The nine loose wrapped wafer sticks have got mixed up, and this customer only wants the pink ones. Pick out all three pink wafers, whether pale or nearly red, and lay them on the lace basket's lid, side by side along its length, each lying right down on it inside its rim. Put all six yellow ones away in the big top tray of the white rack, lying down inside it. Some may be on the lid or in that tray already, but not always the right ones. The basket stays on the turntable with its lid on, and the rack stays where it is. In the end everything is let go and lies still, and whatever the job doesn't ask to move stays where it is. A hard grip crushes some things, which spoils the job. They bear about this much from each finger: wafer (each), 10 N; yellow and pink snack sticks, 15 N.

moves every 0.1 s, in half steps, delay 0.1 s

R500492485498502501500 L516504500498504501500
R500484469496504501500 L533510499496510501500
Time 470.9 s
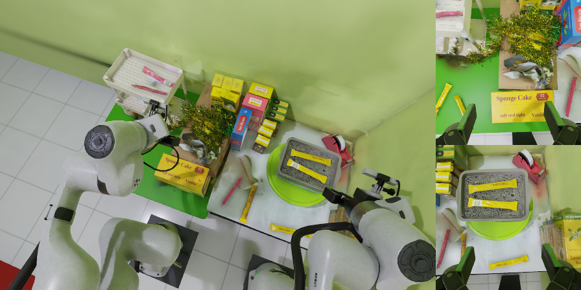C569 R599684283514587547593504464091e534644146 L454687335516589543594499467091e422641190

R499472444492508502500 L562516498494518502500
R500458423490510503500 L586522497494524502500
R502446408490514501500 L603524497492528502500
R504442401490514501500 L608524501492530502500
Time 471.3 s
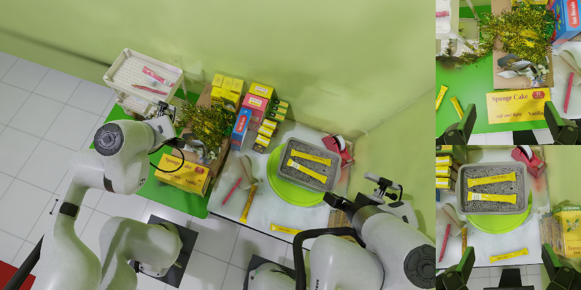C569 R598682277513589544593505463091e533646145 L460689334517590539592500460091e420639193

R504442399487516499500 L609522503492532502500
R504444399487516499500 L610520507494532502500
R504446399488516501500 L608516510494532502460
R504446401486516502500 L610516509495530504460
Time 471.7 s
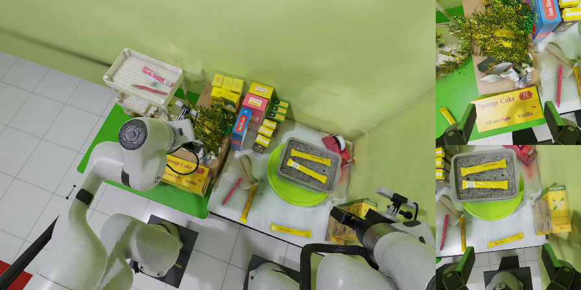C569 R598675264514591539590504457091e527652142 L474694333520592533585500447090e417634200

R504446401486516502500 L610516509493530504460
R504446401486516502500 L610516509493530504463
R504446401486516504500 L612516509493530504472
R504446401486514504500 L612518509495530504482
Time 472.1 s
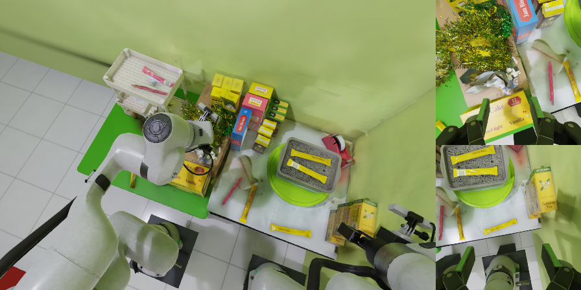C569 R598668251515593532588503452091e523656142 L488698332522594526577500436054e418627210

R504446401488514503500 L612518509495530504492
R502446402488514503500 L612518509495532504500
R503452412488512503500 L612518509493532504500
R504458422490512503500 L614518508493530504500
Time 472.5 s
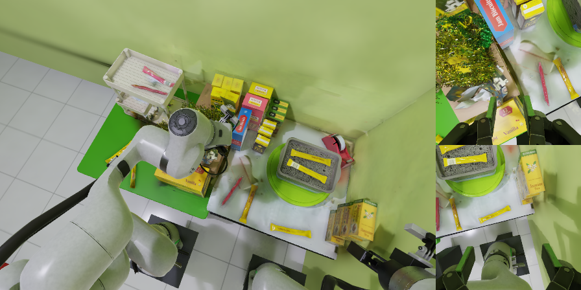C569 R597662239515595526584502446091e521657142 L502702332522595520567501425040e421622221

R504470445492508502500 L614520508495530504500
R505480464494506502500 L616520508495530504500
R504488476 L616522508495530504500
R505492482 L616520508495530504500
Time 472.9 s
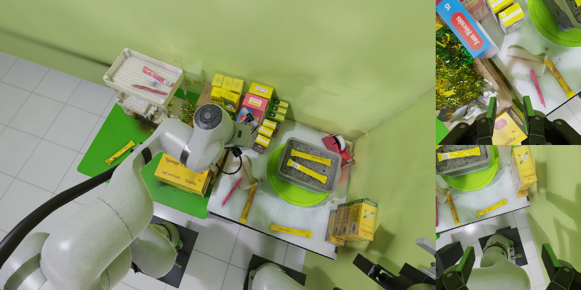C569 R597658232515596524583502444091e520657143 L515706331521597515555501417040e428617232

R506492484 L616520508495530505500
R506492484 L616520508495530505500
R507492488 L616522506495532505500
R504494493 L616522506495532505500
